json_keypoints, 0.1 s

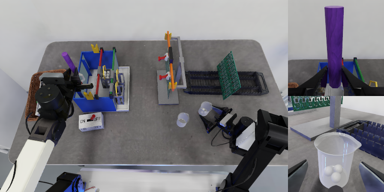R 365 -274 36, 73 66 -18, 67 -74 1, 74. L 372 286 345, 98 4 -18, 4 -100 0, 18. Camera -7 5 870, 47 4 -88, 4 -100 -2
{"right": {"points": [277.4, -353.8, 57.9, 333.0, -239.8, 35.3, 396.3, -309.1, 36.4]}, "left": {"points": [253.6, 280.8, 366.3, 372.4, 266.8, 345.1, 370.9, 304.6, 345.2]}}

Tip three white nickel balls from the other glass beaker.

{"right": {"points": [283.6, -348.5, 55.5, 340.4, -235.0, 33.3, 402.9, -304.9, 34.2]}, "left": {"points": [253.7, 280.8, 366.3, 372.1, 275.6, 345.2, 371.3, 295.9, 345.2]}}
